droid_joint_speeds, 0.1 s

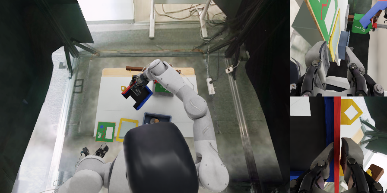R joints 0 -90 -23 -37 -88 -43 -46, 538 113 238, -4 70 -72, 53 62 57, 9. L joints 141 -47 -69 -85 -28 -57 -5, 169 304 35, 89 -43 -17, 17 -3 98, 27. Camera 29 17 1239, 39 1 -92, 0 -100 -1

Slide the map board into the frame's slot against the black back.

[0.00, 0.00, 0.00, 0.00, 0.00, 0.00, 0.00, 1.00, -0.11, -0.55, -0.50, 0.39, -0.12, -0.03, -0.85, 0.78]
